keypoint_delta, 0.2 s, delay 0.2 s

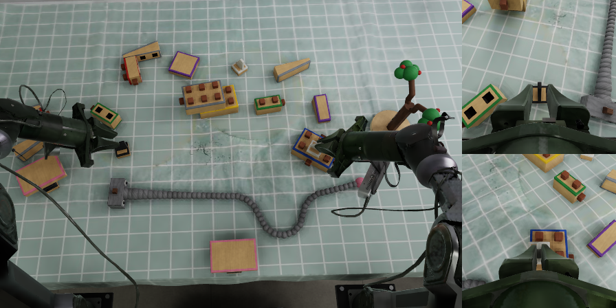R 200 774 335, -55 77 34, 51 -1 86, 5. L -267 786 356, 62 76 17, 27 0 -96, 19. Camera 856, 0 93 38, 100 0 0

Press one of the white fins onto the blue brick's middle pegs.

R501512498507504500501505491 L500500500
